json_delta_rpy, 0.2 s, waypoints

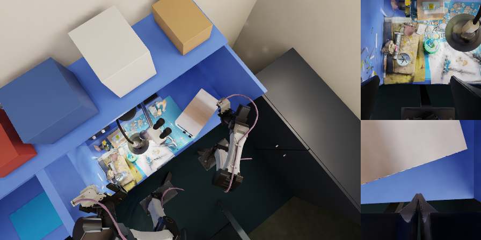R 182 -372 143, 67 -3 -74, -4 -100 1, 0. L 206 282 399, 77 -1 -64, 0 -100 1, 87. Camera 167 -63 1139, 13 -10 -99, -59 -81 0

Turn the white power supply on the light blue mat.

{"right": {"position": {"x": 7.3, "y": -6.3, "z": -6.0}, "rotation": {"roll": 1.1, "pitch": -2.0, "yaw": 1.7}}, "left": {"position": {"x": -0.2, "y": -0.3, "z": -0.2}, "rotation": {"roll": -0.1, "pitch": 0.1, "yaw": 0.0}}}
